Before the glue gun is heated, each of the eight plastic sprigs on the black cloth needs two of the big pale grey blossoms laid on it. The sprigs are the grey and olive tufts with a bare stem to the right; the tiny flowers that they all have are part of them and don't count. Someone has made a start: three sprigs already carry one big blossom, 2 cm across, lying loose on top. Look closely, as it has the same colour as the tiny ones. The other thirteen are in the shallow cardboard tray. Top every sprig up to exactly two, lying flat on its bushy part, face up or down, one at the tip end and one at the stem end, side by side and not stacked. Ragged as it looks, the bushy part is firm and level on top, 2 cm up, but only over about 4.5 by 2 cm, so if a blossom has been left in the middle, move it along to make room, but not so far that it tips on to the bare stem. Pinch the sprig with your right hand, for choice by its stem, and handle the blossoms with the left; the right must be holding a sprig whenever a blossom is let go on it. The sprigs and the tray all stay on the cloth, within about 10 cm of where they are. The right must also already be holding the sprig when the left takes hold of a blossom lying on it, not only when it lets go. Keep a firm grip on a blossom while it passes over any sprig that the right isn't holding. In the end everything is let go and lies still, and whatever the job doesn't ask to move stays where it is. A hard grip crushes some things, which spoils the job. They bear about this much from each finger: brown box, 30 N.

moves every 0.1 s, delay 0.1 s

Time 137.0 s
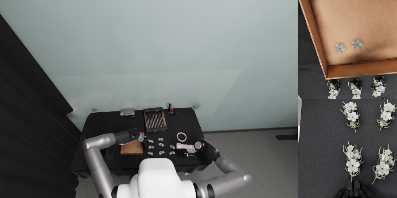C550 R560818351436577505509500600003e632724286 L492801364533594497510500600029e408700323

L473499507500499502500
L477501507
L480501506
L481502504e498491497
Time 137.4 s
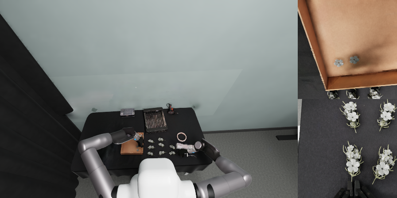C550 R560818351436577505509500600003e632724286 L483801366532595497509500600029e405697321

L482503504e499491498
L488503504
L492503503
L491504502
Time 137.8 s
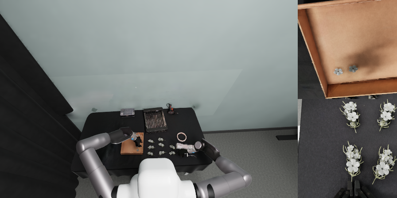C550 R560818351436577505509500600003e632724286 L479802367532595497509500600029e404695320

L491504502
L493505501
L494506500
L493506500
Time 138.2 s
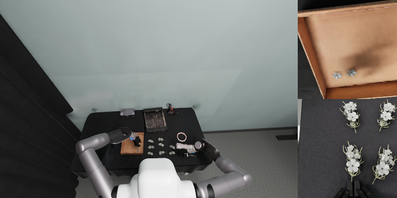C550 R560818351436577505509500600003e632724286 L476803367532595497509500600029e404695320

L493506500
L493507501
L495505500
L497503499
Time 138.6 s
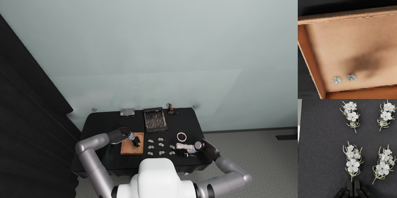C550 R560818351436577505509500600003e632724286 L474804368532595497509500600029e403696319

L498502499
L499502499
L499502499
hold
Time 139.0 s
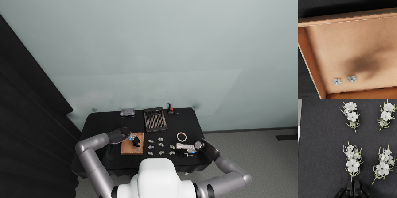C550 R560818351436577505509500600003e632724286 L474805368531595497509500600029e403696319

hold
hold
L495511501
L491522502
L490530500
